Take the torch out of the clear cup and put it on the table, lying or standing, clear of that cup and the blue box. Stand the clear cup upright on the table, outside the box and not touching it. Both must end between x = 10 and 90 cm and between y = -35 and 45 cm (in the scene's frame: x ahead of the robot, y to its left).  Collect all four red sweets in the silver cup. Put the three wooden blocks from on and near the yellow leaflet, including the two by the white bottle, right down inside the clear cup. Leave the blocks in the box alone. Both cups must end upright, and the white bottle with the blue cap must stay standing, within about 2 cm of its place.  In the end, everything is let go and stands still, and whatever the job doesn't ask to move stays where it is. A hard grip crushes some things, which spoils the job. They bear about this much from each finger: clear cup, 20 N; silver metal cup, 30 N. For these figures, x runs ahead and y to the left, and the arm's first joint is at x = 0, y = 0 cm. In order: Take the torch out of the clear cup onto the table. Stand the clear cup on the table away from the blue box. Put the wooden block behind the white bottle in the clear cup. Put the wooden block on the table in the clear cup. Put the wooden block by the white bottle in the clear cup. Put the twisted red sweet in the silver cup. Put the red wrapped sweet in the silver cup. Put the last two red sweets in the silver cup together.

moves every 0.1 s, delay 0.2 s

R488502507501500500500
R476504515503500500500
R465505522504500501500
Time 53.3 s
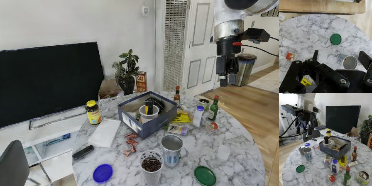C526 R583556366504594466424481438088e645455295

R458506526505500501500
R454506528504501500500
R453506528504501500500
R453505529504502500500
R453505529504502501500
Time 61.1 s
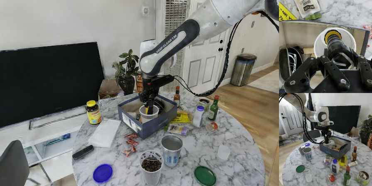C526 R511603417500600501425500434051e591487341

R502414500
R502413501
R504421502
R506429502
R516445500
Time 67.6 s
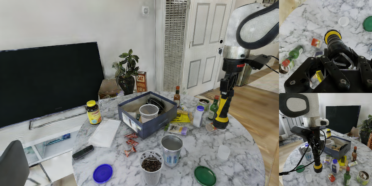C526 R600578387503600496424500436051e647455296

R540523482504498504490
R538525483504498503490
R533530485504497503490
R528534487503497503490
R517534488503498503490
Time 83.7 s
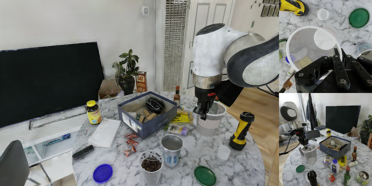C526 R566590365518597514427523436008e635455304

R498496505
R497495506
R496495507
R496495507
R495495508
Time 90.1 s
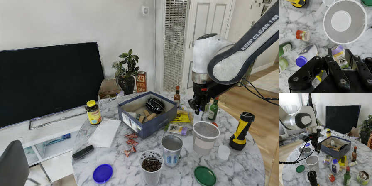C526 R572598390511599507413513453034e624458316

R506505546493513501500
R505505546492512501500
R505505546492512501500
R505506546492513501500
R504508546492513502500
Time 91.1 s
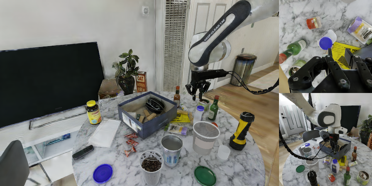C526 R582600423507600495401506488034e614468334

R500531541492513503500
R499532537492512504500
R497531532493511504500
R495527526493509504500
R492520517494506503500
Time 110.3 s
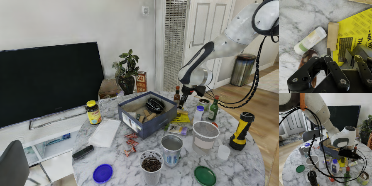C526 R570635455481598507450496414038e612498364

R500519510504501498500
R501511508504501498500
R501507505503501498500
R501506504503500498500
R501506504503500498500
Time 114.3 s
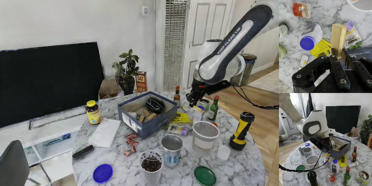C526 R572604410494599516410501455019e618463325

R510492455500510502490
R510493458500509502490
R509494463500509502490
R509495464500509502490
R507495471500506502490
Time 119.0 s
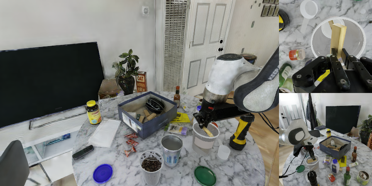C526 R574615379498599516402502480018e621460319

R501515500501500502514
R498507499501500503509
R496501500501500503509
R495499501501500503500
R496498501
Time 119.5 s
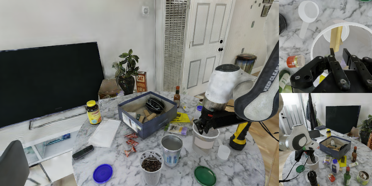C526 R576623379499599515402502480026e614464326

R496498501
R497499500
hold
hold
R502501498
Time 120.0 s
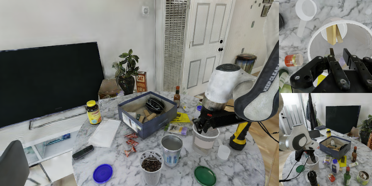C526 R574622380497599516402500480027e614464326

R502501498
R501480498
R500458498
R502446504
R506439510
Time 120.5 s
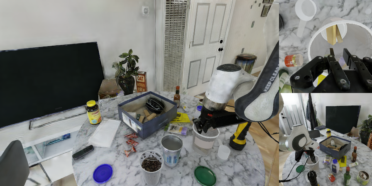C526 R574622380496599516402500481027e614464326

R512449519497503499500
R516463525493507498500
R516478532490510497507
R513488538489511497507
R511494543488511497505
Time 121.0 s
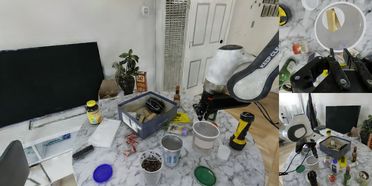C526 R576606386497599515401499487028e625458316

R510499545488510497500
R508502546487511497500
R507504546486512497500
R506504545485513498500
R504503546485514498500
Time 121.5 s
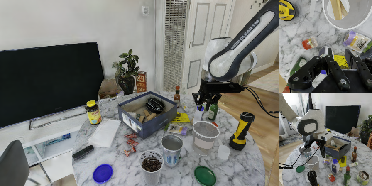C526 R582603401500600503400500504034e623460322

R503503546485514499500
R502502546484514499500
R501505545484514500500
R501507545484515500500
R500511545484516500500
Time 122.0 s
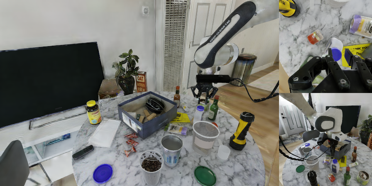C526 R588603417502599488403504524034e617467334

R499514544484516500500
R497518543484517500500
R496521542483517500500
R494523539484516500500
R493522535486514501500
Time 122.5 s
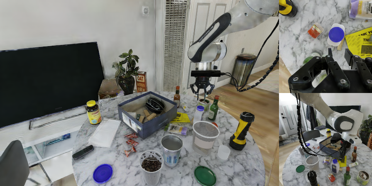C526 R593607432499596473410511543034e612480350

R491519529488512502500
R489512519491508503500
R488507515492506503500
R487504512492506503500
R486502511492506504500
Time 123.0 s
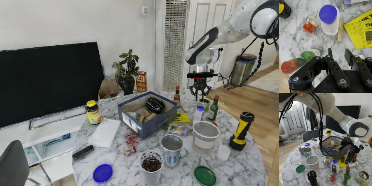C526 R596616443496593462419519555034e612496363

R487502510493505504500
R488502509494505504500
R489502508494505504500
R488501507494505505500
R488500506494504505500
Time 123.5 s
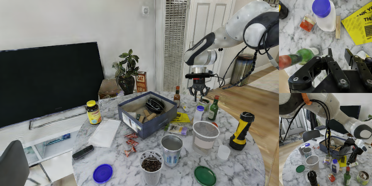C526 R596619447495591459422522559034e612504368

R488498504494503505500
R487496502495502505500
R487494501496502505500
R486493500496502505500
R487493498496501505500
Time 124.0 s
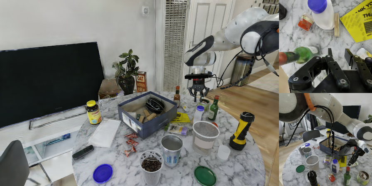C526 R597621449494590457424524560034e613509370

R487493498496501506500
R490494499497501505500
R495496500498501503500
R498499500
hold
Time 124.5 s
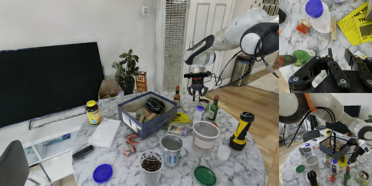C526 R594620449490588454424523561034e614510371

R499501499
hold
hold
hold
hold
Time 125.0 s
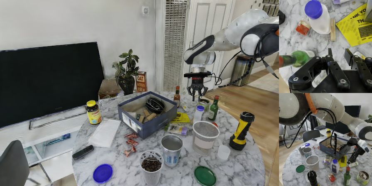C526 R593620449489588454424522561034e615511372

R498509494500499500500
R495519488500498499500
R493528483500497499500
R492535480501496499500
R493538480502497500500
R496537481502497500500
R498536481
R499535482
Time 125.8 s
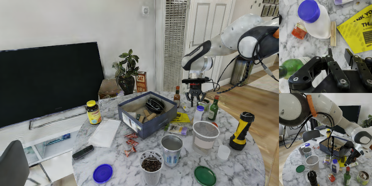C526 R590629443491587452423524559034e612513371

R500532483
R500530484
R502522489503499501500
R504514493503499501500
R504507497503499501500
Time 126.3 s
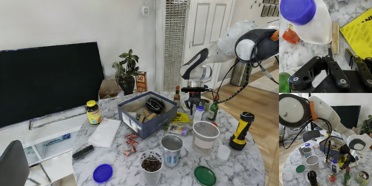C526 R589641437491587451423525558034e610515371

R503503498502499501500
R503502499502499501500
R503501499502499501500
R503501499502499501466
R503501499502499501466
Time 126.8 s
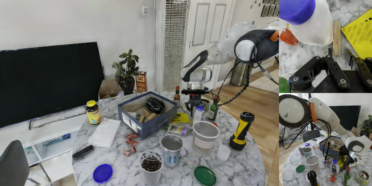C526 R589643436491587452423525559034e610515371

R503501498502499501469
R502499498501499501479
R502500498501499500483
R502501497500499500485
R501500497500499500485
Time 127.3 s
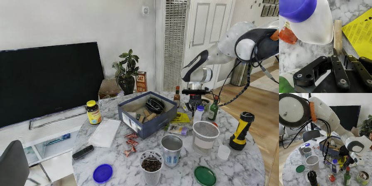C526 R589644437491588453422523558014e610515371

R501500498500500500485
hold
hold
hold
hold
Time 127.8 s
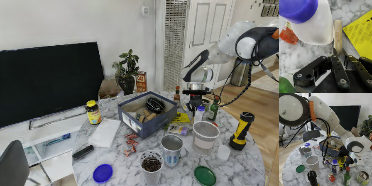C526 R590644436490588453422522558014e610514370

R498489509
R496478517
R494466524
R494456528
R495444524
R498436519
R501429511498501498490
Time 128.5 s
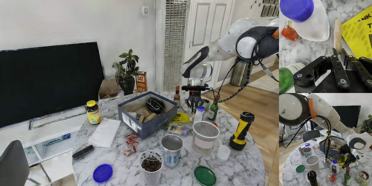C526 R588636441490589455421521558014e610512370

R503424506498501497490
R505423500498501497490
R505425496498501497490
R505436487500501496490
R504447477501502495490
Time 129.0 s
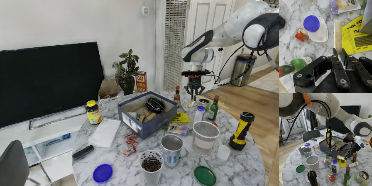C526 R587612445489588455421519558014e612503367

R504462464505503493490
R502472455509503492490
R502482450512504492490
R502487445512504492490
R503490443512504493490
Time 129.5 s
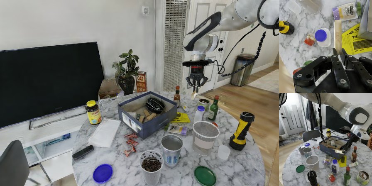C526 R585597439491591460422519560014e612487357

R504491444513504493490
R504491446513504494490
R504491447513504494490
R503490449513504495490
R502490451514504495490
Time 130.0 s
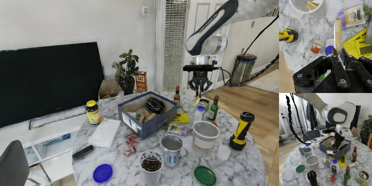C526 R583596420498597474426516565014e614470338

R502489452514504495490
R501489453514504495490
R500489454514504496490
R498489455514504496490
R497489459513504497490
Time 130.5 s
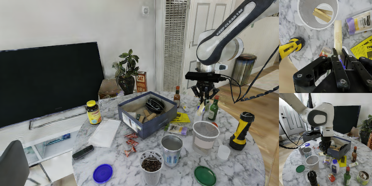C526 R582597401505599489429511569014e622461323

R497488465512504497490
R497488473511504498490
R498489486509503499490
R498489492508503499490
R498490495507503499490
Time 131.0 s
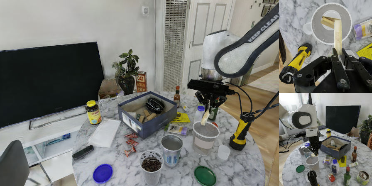C526 R581596385510599501431507572014e631457312

R497491496507502499490
R497491497506502499490
R497491498506502499490
R497491500506502499490
R496491500506502499490
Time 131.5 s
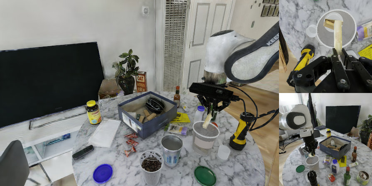C526 R581596379512599505432504574014e634456308

R496491501506502499490
R496491504505502500490
R497491507504502500490
R497491509504501500490
R497491510504501500490
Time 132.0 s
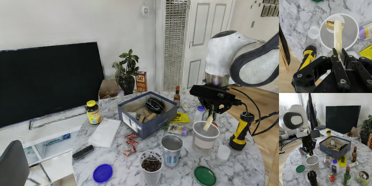C526 R580596376513599508433503574014e636455306

R497491511504501500490
R497492511504501500490
R497492510503501500490
R498494508
R499496506
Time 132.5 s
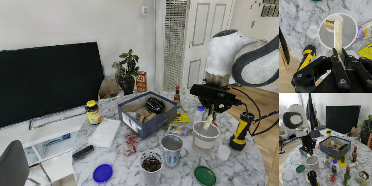C526 R580595377512599510433501574014e637455305

R500499504
R501500502
hold
hold
hold
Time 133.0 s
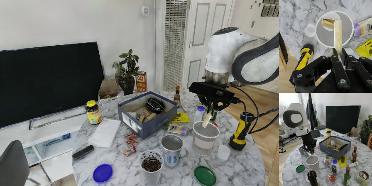C526 R580593378512599512434499575014e637455305

hold
hold
hold
hold
hold
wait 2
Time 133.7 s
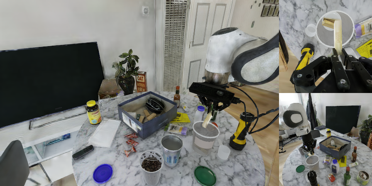C526 R580594378513599511434500575014e637455305

hold
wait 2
R498515501
R495529502
R494542504
R492551505
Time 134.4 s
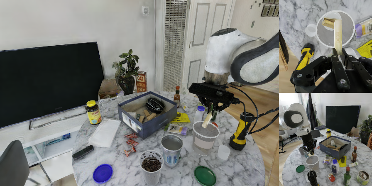C526 R580595378513599511434501575014e635456306

R494555505
R495556505
R495549505
R495541505
R498531503
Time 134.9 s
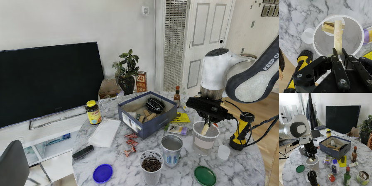C526 R579611378514598510433502574014e623459316

R502522501
R503513501502501502514
R501506502502501503509
R499501502501501503509
R498499502501501503500
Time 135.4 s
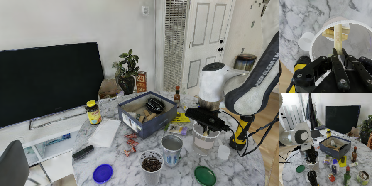C526 R580622378516598510433503574018e614463324

R498499502501501503500
R498499501501501503500
hold
hold
R501500497
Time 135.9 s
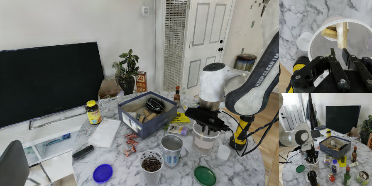C526 R579622379514598511434501575023e614463324

R501500497
R500500497
R500478498
R499456499
R491447498
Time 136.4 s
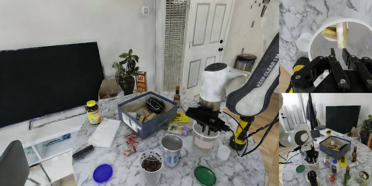C526 R580622378513599511434500575023e615463324

R482444495499500500500
R470456490498500501500
R462469489497500501500
R456481490496501500518
R454489492496501499518
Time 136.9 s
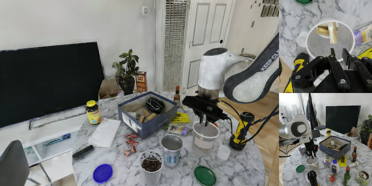C526 R573608379511599512436497577023e622459316

R452494494496501499515
R450497495496502499505
R449501496496502499500
R448502496495503499500
R447503495495503498500
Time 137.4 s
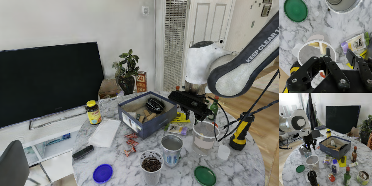C526 R557603377507599511437496577041e619459315

R447503495495503498500
R446504494496503499500
R446504494496503499500
R446504493496503499500
R446503493495503499500
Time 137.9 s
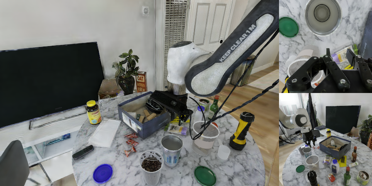C526 R539602376506599509439496579041e610463318

R445504493495503499500
R445504493495504499500
R445507493495504500500
R444510492495503500500
R445514492495503500500
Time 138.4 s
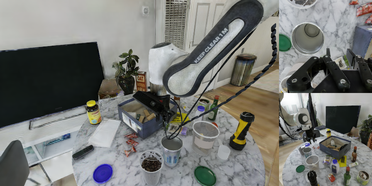C526 R521603375504600507441496581041e601468321

R446517492494503499500
R447521492494503499500
R447524492494503500500
R451526492495503500500
R456525492495503500500
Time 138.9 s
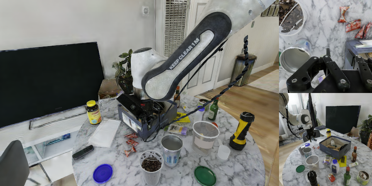C526 R503607375501600505443497582041e590477324

R463522492495503499500
R473514493495502499500
R477511494495502499500
R480508494495502499500
R481507493495502499500
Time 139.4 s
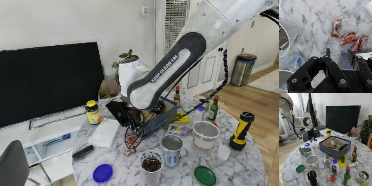C526 R491615374500600504445497584041e582486327

R482507492496502499500
R483507491496501499500
R485507491496501499500
R486507491495501499500
R486506492495502499500
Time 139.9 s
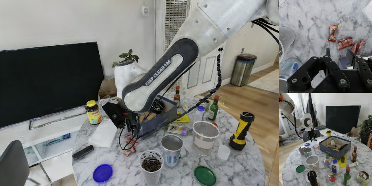C526 R486617375499600504446496584041e579490328

R488505492495502499500
R490503492496501499500
R493502492496501499500
R494501492496501498500
R495500492496501498500
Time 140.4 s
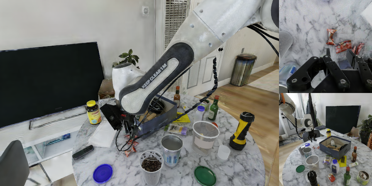C526 R484619375499600503446497584041e577493328

R495500492496501498500
R495500493496501499500
R496501496
R498501499
hold
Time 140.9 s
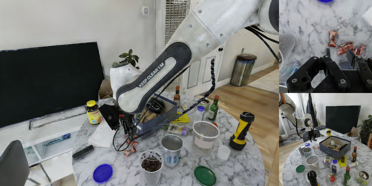C526 R483619373500600500448500585041e576494328

hold
hold
R502499501
hold
hold
